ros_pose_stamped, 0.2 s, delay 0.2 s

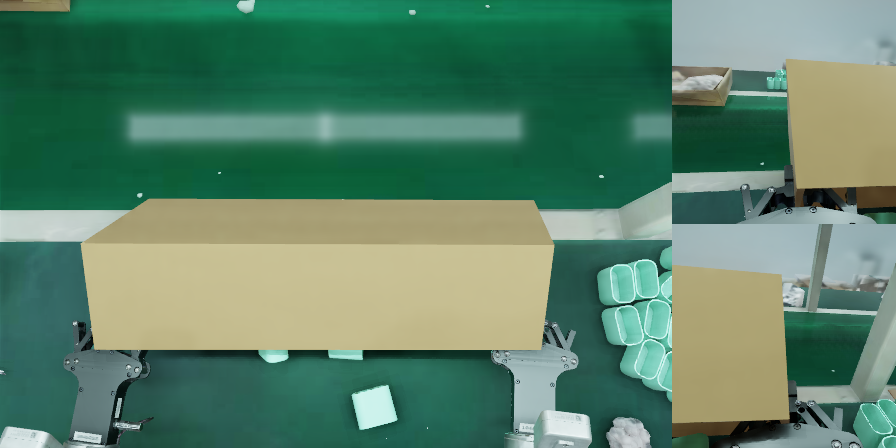R 353 -237 132, 99 -12 -5, -11 -98 14, 6. L 357 232 135, 99 -13 -5, -12 -98 13, 6. Camera 300 -7 856, 21 -1 -98, -2 -100 1
right_pose: {position: {x: 0.3530, y: -0.2370, z: 0.1319}, orientation: {x: 0.726, y: 0.006, z: 0.682, w: 0.089}}
right_gripper: {position: 0.0065}
left_pose: {position: {x: 0.3571, y: 0.2322, z: 0.1347}, orientation: {x: 0.723, y: 0.001, z: 0.685, w: 0.090}}
left_gripper: {position: 0.0063}

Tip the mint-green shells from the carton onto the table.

right_pose: {position: {x: 0.3341, y: -0.2369, z: 0.1289}, orientation: {x: 0.668, y: -0.002, z: 0.738, w: 0.090}}
right_gripper: {position: 0.0000}
left_pose: {position: {x: 0.3376, y: 0.2330, z: 0.1317}, orientation: {x: 0.665, y: -0.003, z: 0.741, w: 0.092}}
left_gripper: {position: 0.0000}
